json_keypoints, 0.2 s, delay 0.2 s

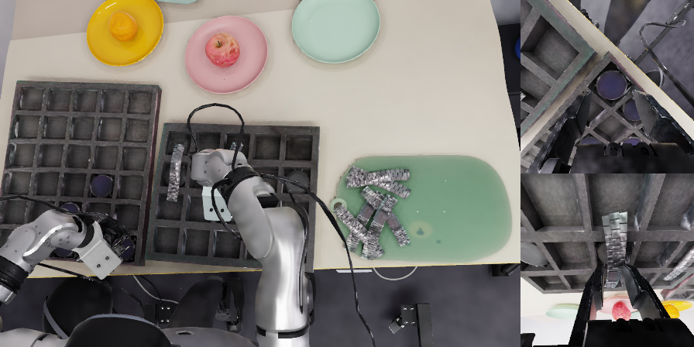R 331 -13 57, 15 1 -99, 6 100 2, 26. L 189 223 53, -14 -11 -98, -68 73 1, 58. Camera 147 -203 867, 22 16 -96, 2 -99 -16
{"right": {"points": [314.0, -14.1, 176.0, 330.2, -35.3, 56.8, 332.8, 10.2, 57.7]}, "left": {"points": [205.6, 236.9, 171.3, 162.7, 251.7, 53.5, 215.6, 194.6, 52.8]}}

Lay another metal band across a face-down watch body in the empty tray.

{"right": {"points": [313.8, -14.5, 166.0, 328.8, -26.8, 46.7, 330.2, 1.3, 47.3]}, "left": {"points": [205.5, 236.9, 171.3, 162.7, 251.7, 53.6, 215.6, 194.6, 52.9]}}
